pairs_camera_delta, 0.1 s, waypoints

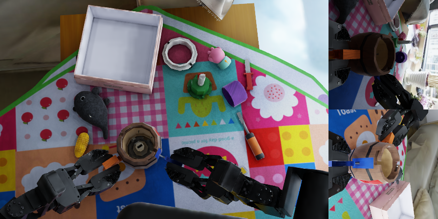R 23 122 1051, -78 -25 57, 44 -87 21, 9. L -123 126 1048, 74 -37 57, 56 81 -20, 16. Camera 1115, 0 -23 -97

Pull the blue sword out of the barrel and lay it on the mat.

R: position x=+24 y=+14 z=-3 rotation rx=+0.0 ry=+0.4 rz=-0.1 grip=-9 | L: position x=+0 y=+0 z=+1 rotation rx=-0.3 ry=-0.4 rz=-0.2 grip=-16
